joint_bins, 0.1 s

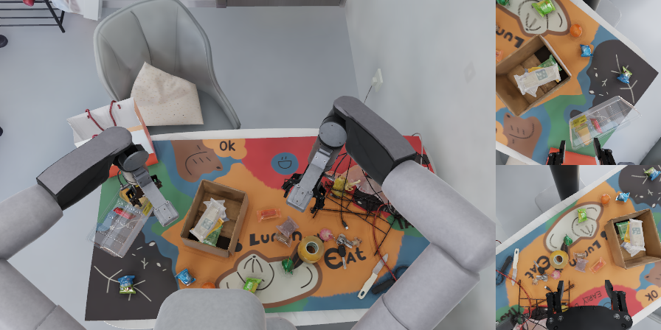R joints 136 33 -148 -87 55 -34 80, 372 -184 303, -28 20 -94, 56 83 0, 70. L joints -123 41 130 -95 -20 -13 -76, 420 215 240, -2 4 -100, -59 81 5, 49. Camera 47 -30 1237, 42 -2 -91, -4 -100 1

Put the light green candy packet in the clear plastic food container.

128 128 128 128 128 128 128 255 138 116 123 128 132 122 129 179
